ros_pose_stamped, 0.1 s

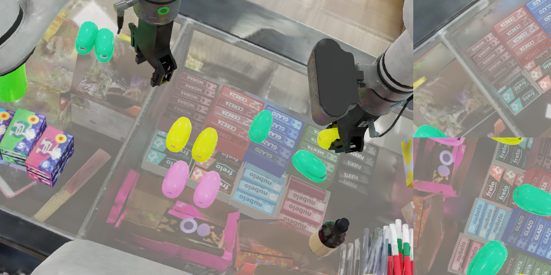R 504 -170 55, 15 1 -99, 91 39 14, 23. L 472 123 81, 12 1 -99, -58 -81 -8, 38. Camera 0 -3 709, 53 1 -85, 33 -92 19
right_pose: {position: {x: 0.5041, y: -0.1703, z: 0.0549}, orientation: {x: 0.549, y: 0.832, z: 0.045, w: 0.062}}
right_gripper: {position: 0.0234}
left_pose: {position: {x: 0.4721, y: 0.1233, z: 0.0806}, orientation: {x: -0.949, y: 0.308, z: -0.057, w: 0.024}}
left_gripper: {position: 0.0381}

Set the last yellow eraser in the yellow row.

right_pose: {position: {x: 0.4946, y: -0.1545, z: 0.0643}, orientation: {x: 0.483, y: 0.873, z: 0.041, w: 0.054}}
right_gripper: {position: 0.0000}
left_pose: {position: {x: 0.4855, y: 0.1503, z: 0.0826}, orientation: {x: -0.924, y: 0.374, z: -0.066, w: 0.036}}
left_gripper: {position: 0.0383}
